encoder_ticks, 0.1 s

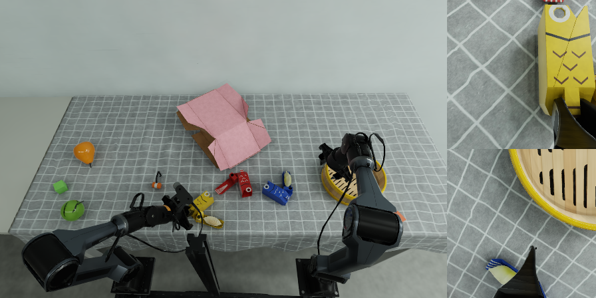R joints -13 91 -68 0 63 48, 321 -363 123, 15 -2 -99, -87 -49 -12, 53. L joints -36 68 -18 -36 11 44, 192 132 46, 37 -41 -83, -73 -68 1, 12. Camera -154 -21 939, 57 3 -82, 2 -100 -2
1902,3082,1276,2048,2767,2593,53,1641,2823,1838,1639,2174,2551,12

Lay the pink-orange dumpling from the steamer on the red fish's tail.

1847,3097,1249,2046,2779,2631,54,1641,2823,1838,1639,2174,2551,0
